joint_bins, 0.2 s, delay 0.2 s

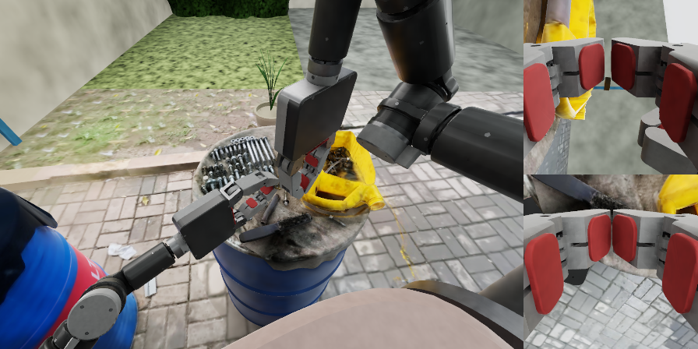R joints -8 97 -134 90 77 -136 -112, 344 -241 165, 3 1 -100, 31 -95 0, 10. L joints -99 -107 144 -86 -49 23 -41, 427 -222 129, 29 -96 1, -2 0 100, 11. Torso joints 35. Base. Head -24 47. Camera 72 -33 572, 63 -27 -72, -41 -91 -1

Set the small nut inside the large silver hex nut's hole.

128 128 128 128 128 128 128 23 116 135 131 124 134 137 132 26 128 128 128 128 128 128
